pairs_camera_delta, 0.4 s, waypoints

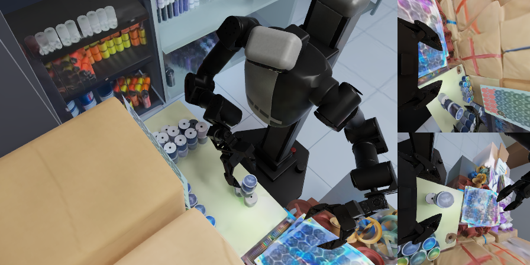R 199 193 1291, 49 75 45, -65 66 -38, 92. L 390 357 1132, -78 50 39, -28 -82 50, 92. Camera 1380, 0 -51 -86

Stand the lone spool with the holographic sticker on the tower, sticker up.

R: position x=-48 y=-52 z=-15 rotation rx=-0.2 ry=+0.1 rz=+0.3 grip=-1
